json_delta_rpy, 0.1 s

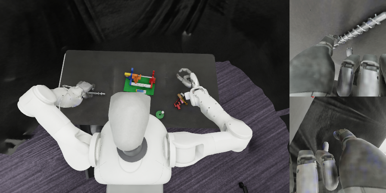R 476 -292 181, 50 84 -22, -78 54 32, 28, tips -39 -80 196, -36 -114 195, -17 -77 100, 3 -78 93, 23 -84 83. L 402 315 38, 2 0 -100, 100 -9 2, 32, tips -46 74 198, -43 115 198, -20 75 101, 1 77 96, 18 80 85. Camera -9 -42 1240, 30 -2 -95, -2 -100 1

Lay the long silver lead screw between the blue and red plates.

{"right": {"grip": 0.31}, "left": {"position": {"x": -0.2, "y": 0.2, "z": -1.9}, "grip": 0.36}}
